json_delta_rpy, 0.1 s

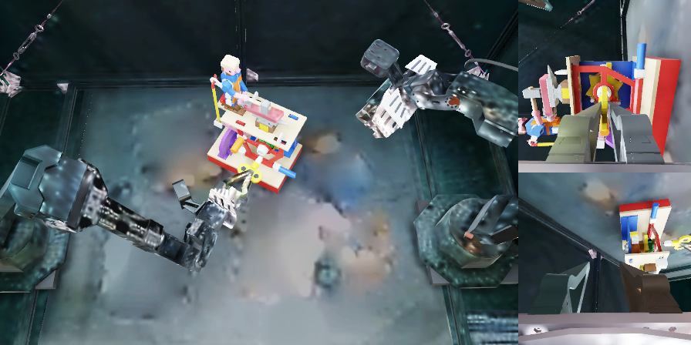R 193 -236 231, 40 48 -78, -78 62 -2, 37. L 119 -10 100, 87 -50 -2, -2 0 -100, 5. Camera -313 -21 961, 45 -1 -89, -1 -100 1

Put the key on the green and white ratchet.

{"left": {"position": {"x": 1.4, "y": -0.8, "z": -0.4}, "grip": 0.00}}
